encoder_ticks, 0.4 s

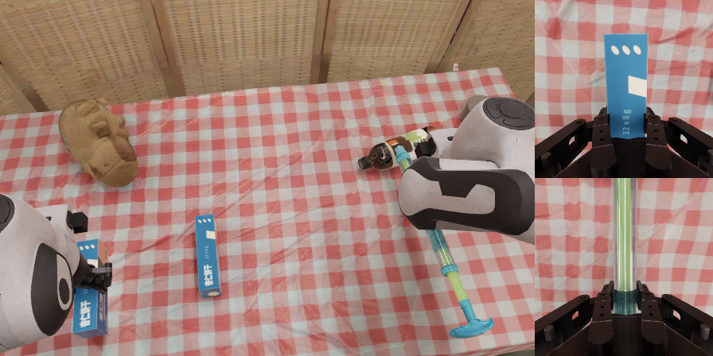R joints -22 3 10 -147 -1 150 -57, 439 -343 118, 0 0 -100, 0 -100 0, 26. L joints 0 -4 9 -158 -1 156 -37, 388 314 108, 2 -1 -100, 4 -100 1, 34. Camera 131 19 891, 49 -7 -87, -13 -99 0
1797,2080,2161,376,2040,3750,1404,26,2053,2007,2154,246,2037,3822,1629,34

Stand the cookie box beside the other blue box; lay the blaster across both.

1797,2080,2161,376,2040,3750,1404,0,2007,1989,2088,251,2050,3791,1498,0
